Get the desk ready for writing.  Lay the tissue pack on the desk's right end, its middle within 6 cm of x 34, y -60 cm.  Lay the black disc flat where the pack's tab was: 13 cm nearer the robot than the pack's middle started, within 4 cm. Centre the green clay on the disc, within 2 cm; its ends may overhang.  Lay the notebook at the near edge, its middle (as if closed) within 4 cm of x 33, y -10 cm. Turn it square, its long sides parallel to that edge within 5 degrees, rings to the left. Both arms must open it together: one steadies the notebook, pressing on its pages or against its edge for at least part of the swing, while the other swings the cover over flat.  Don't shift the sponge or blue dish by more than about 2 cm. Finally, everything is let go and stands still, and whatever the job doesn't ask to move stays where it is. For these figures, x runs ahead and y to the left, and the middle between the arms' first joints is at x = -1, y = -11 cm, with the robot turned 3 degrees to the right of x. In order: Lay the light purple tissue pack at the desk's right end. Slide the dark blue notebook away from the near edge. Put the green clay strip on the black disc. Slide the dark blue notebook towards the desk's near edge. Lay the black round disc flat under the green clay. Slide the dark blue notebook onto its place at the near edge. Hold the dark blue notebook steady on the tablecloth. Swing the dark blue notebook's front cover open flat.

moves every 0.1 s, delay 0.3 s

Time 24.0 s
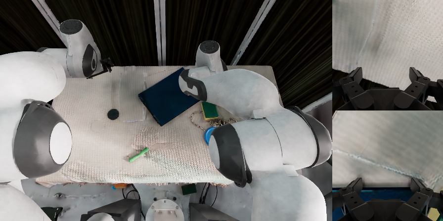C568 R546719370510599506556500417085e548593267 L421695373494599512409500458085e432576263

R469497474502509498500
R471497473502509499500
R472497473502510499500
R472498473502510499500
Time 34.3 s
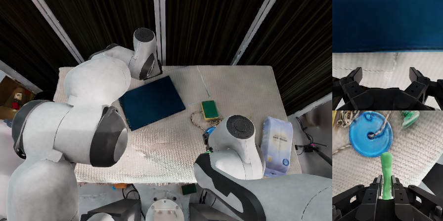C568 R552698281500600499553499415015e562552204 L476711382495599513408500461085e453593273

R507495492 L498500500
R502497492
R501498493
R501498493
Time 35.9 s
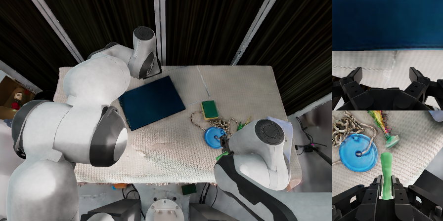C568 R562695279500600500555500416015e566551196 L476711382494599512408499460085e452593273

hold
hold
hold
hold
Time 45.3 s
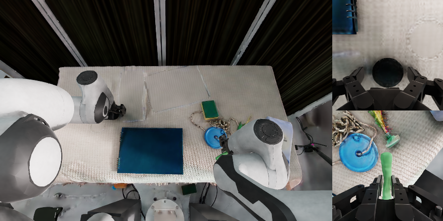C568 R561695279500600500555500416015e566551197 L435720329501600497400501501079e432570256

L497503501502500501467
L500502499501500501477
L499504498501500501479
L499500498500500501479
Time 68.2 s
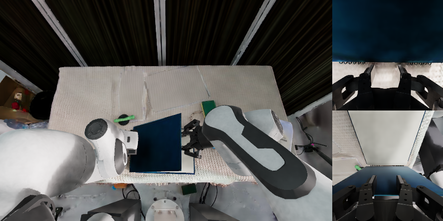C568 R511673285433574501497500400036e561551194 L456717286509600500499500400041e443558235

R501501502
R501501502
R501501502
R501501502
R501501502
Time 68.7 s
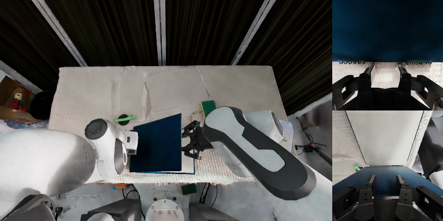C568 R511673285433574501497499400036e561551194 L456717286509600500498500400041e443558235

R501501502
R501501502
R501501502
R498496502 L497495501
R494490502501499498500 L493490501
R485481502501499497500 L482475501
R476473502500500496500 L473459501
R466466502500500494500 L470435498499501493500
R460463501499500493500 L471415494499500486500
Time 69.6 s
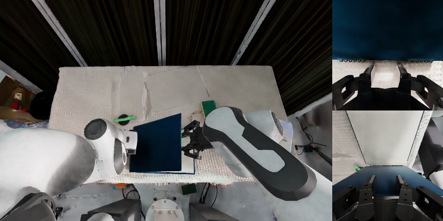C568 R511673285433574501497500400036e561551193 L455717287508600500498500400041e442557233

R451462501500500492500 L476400490499500480500
R445463501500500492500 L481392488500500475500
R440468502500501492500 L486391488501500473500
R437472503499501493500 L488392489501501472500
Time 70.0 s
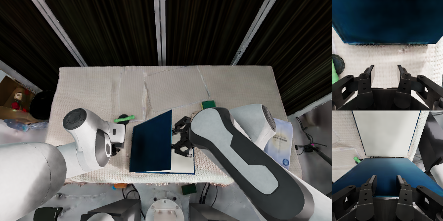C568 R499662286435576501498500400036e561552188 L446699290518598498498498400041e436553215

R436479504499501493500 L491404490501501475500
R435486506499501494500 L493416491500501477500
R437494508499501495500 L496439492500501483500
R439501510499501495500 L498457493499501487500
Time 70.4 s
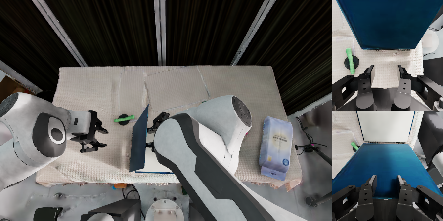C568 R480652284439579502498501400036e559552186 L441669289543590499498500400041e431553189

R446506511498501496500 L500476493498501493500
R452508511498501497500 L501487493498501496500
R462508511499501497500 L502493492498501497500
R470507510 L502494492498501498500
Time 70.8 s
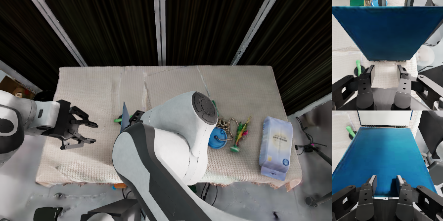C568 R463649284441581502498501400036e555552191 L439654289555583500498502400041e429555181

R487507508 L501495492
R501506507 L500495493
R526509506 L498495494
R546513504 L497496496
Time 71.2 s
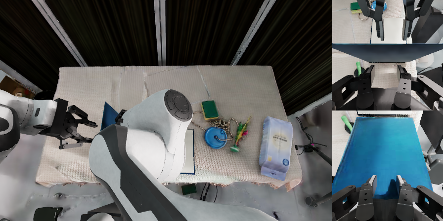C568 R455650285441581501498500400036e552552197 L439653289556583500498501400041e429555181

R561531501500500494500 L497498498
R567545497500499491500 L497499498
R561560492499498488500 L496500498
R554569492500498486500 L494501498
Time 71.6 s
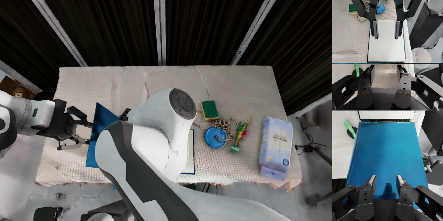C568 R463655288443582502496500400036e552552198 L439652287557582498497500400041e429555180

R548576495500498484500 L492501499
R544581498501498483500 L490502499
R543583500500498483500 L487504499
R542584502500497484500 L485505499
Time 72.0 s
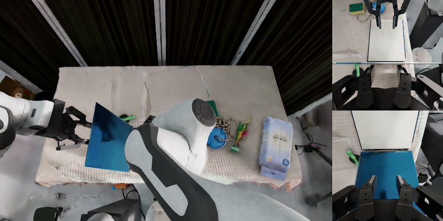C568 R478670286450587501496499400036e552552199 L438652287557582499497500400041e429555180

R537577503500497485500 L483507499
R532569504500497487500 L482508499
R522552505500498490500 L481509499
R514537505500498494500 L480510499
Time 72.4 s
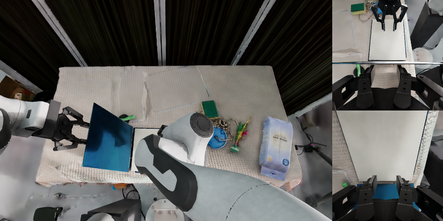C568 R493695284466594501495499400036e548554213 L435653288558581500498501400041e429555181

R506525507501498496500 L480510498498501502500
R501517508501498498500 L480510498498502502500
R498514509 L481510498498502502500
R497514509 L482510498498502503500
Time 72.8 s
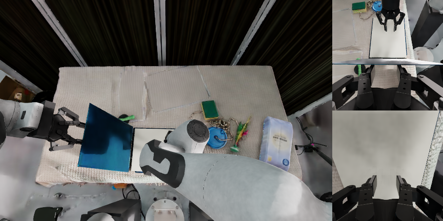C568 R499708283473596500496499400036e544558224 L431654288559581501499502400041e429554183

R497515508 L484509498498502503500
R496516508 L485508498498502503500
R496516507 L488507498498502503500
R495516507 L489506498498502503500
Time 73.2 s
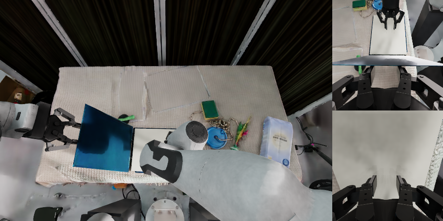C568 R500711284475597500497499400036e543559227 L428656288559581501499502400041e428554185

R495513507 L491505497498502503500
R495510507 L492505497498501502500
R495507507 L493504497498501502500
R495505507 L494504497498501502500
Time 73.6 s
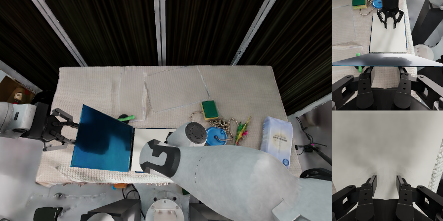C568 R500714284475597500497499400036e542561230 L426657288559581501499502400041e428553187

R495505507 L494504497498502502500
R495505507 L495504497498502503500
R496505506 L495503498498502502500
R497505504 L497502499
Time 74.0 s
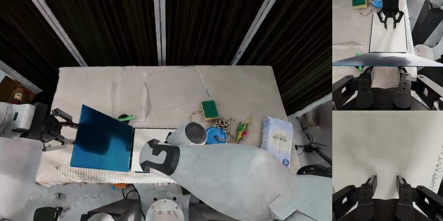C568 R500714284475597500497499400036e542561231 L426657288559581501499502400041e428553187

R498505502 L498501499
R498505502
R498505502
R498505502
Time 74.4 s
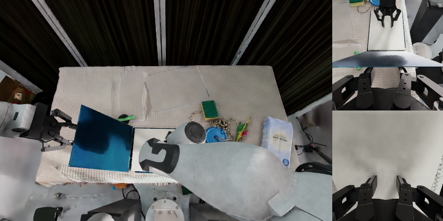C568 R499714285474597501497500400036e542561232 L424658287558582498497500400041e428553188

R498505502
R498505502
R498505502
R498505502
R498505502
R498505502
R498507502 L497502500
R498508502 L493504501
R498508502 L485509501
R498508502 L479514501
R498508502 L470521502
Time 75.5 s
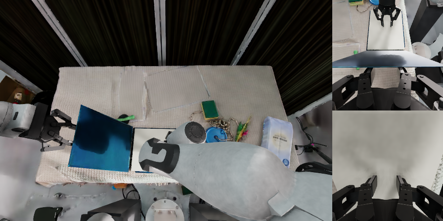C568 R499714285474597501497500400036e542561232 L424658287558582498497500400041e427553189

R498508502 L464528503
R498508502 L456538505
R498508502 L451546506
R498508502 L450554507
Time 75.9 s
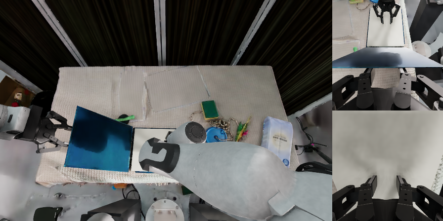C568 R499714285474597501497500400036e542561232 L417662286559581498497500400041e426552194

R498508502 L452559509
R498508502 L457562511
R498508502 L461564511
R498508502 L465567511
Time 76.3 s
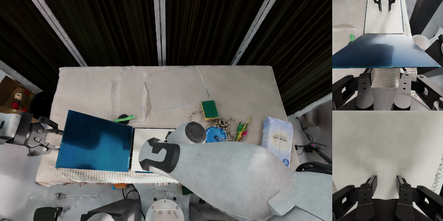C568 R499714285474597501497500400036e542561232 L405672285558581498496500400041e424552205

R498508502 L468568511
R498508502 L473566510
R498508502 L477563509
R498508502 L483558509
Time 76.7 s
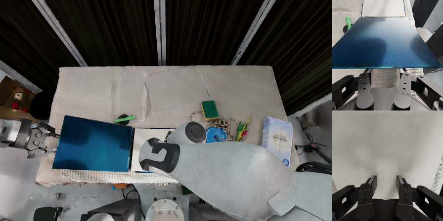C568 R499714285474597501497500400036e542561232 L394690286559581498496500400041e420556227

R498508502 L487553509
R498508502 L491545509
R498508502 L493537509
R498508502 L490527509502498502500
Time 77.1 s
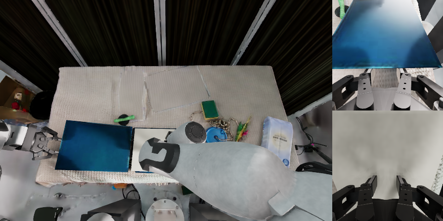C568 R499714285474597501497500400036e542561232 L389704286558581497496499400041e418563242

R498508502 L486519509502498502500
R498508502 L481512509502498502500
R498508502 L478508509502497501500
R498508502 L476504509502498501500
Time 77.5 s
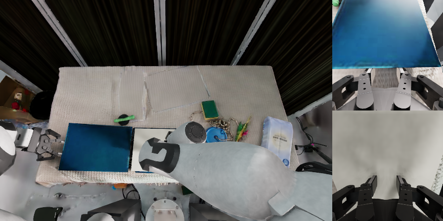C568 R499714285474597501497500400036e542561232 L386713286558581495495498400041e415569250

R498508502 L476501507
R498508502 L479489506501499499509
R498508502 L480478504501499499509
R498500502 L480462503500500499522
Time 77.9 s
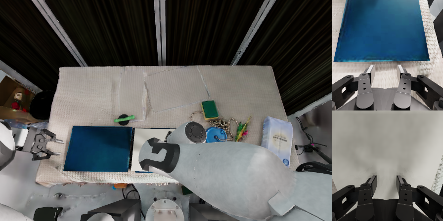C568 R499714285474597501497500400036e542561232 L380714287557582497497499400041e413571252

R498493502 L481448502500499500515
R501471502 L483438503500498500527
R504449502 L484433503500497500518
R525435498499500500515 L489444503500497500517
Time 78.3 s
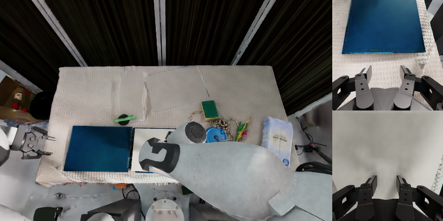C568 R499714285474597501497500400036e542561231 L373708288557582497495500400056e411570250

R546427492499500500515 L493456502499497500508
R569431484499501500522 L498475501499497500506
R584438478498502499514 L502489501498497500500
R590444475498501499522 L504498501498497500500
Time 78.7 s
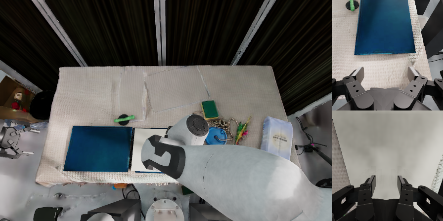C568 R501705290474596501499501400044e546558224 L367690288557582498495501400082e412564242

R589449474498500499516 L504500501498498500500
R582453474498499499516 L504500501
R575457474498499499509 L504500501
R556466475498499499510 L504500501
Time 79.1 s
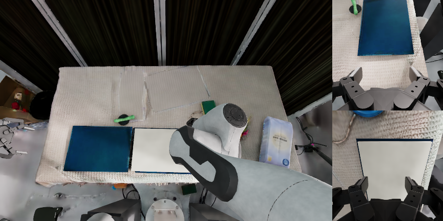C568 R523689291473596502497501400069e555552205 L366686288557582499495502400085e413563239

R540475476 L503500501
R521486477 L503500501
R510494478497498499500 L502500501
R504498479497498499500
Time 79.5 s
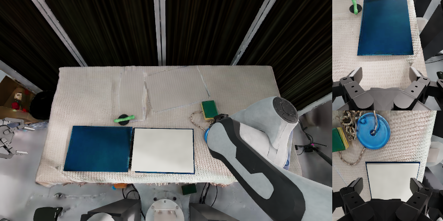C568 R546676290473596503496502400085e560551190 L367686289557582498497500400085e413563239

R503499480497498499500
R503499480497498499500
R503499481497498499500
R502498484
